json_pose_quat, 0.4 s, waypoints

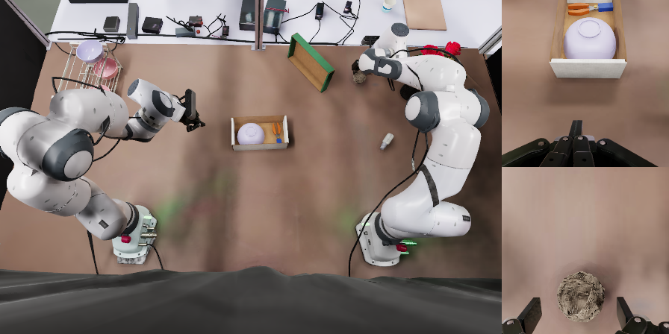R 768 -519 69, 20 1 -98, 2 -100 -1, 83. L 423 253 131, 4 -53 -85, -100 -8 0, 0. Camera -147 4 1219, 32 2 -95, 3 -100 -1
{"right": {"position": [0.768, -0.519, 0.069], "rotation": [0.006, -0.995, -0.008, -0.103], "gripper": 0.083}, "left": {"position": [0.423, 0.253, 0.131], "rotation": [0.187, 0.707, -0.651, 0.204], "gripper": 0.000}}

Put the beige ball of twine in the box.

{"right": {"position": [0.769, -0.520, 0.025], "rotation": [0.002, -0.995, -0.010, -0.101], "gripper": 0.084}, "left": {"position": [0.424, 0.253, 0.130], "rotation": [0.186, 0.709, -0.650, 0.203]}}
